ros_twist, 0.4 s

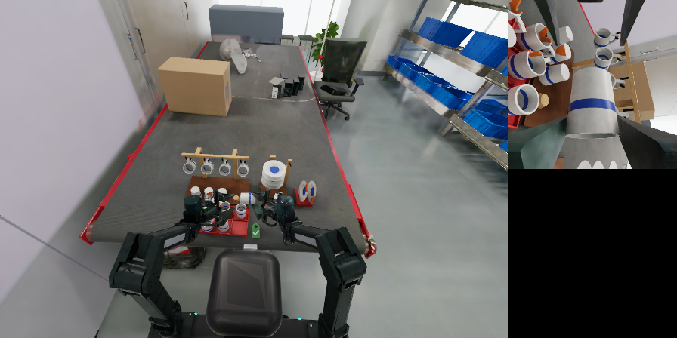R 449 18 198, 65 72 -25, 35 0 94, 51. L 415 104 208, 65 -72 -24, -36 -1 -93, 69. Camera -72 11 930, 69 1 -72, 6 -100 3

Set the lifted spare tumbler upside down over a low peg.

right_twist: {linear: {x: 0.000, y: 0.000, z: 0.000}, angular: {x: 0.00, y: 0.00, z: 0.00}}
right_gripper: {position: 0.034}
left_twist: {linear: {x: 0.005, y: -0.007, z: -0.002}, angular: {x: 0.00, y: 0.00, z: 0.00}}
left_gripper: {position: 0.070}
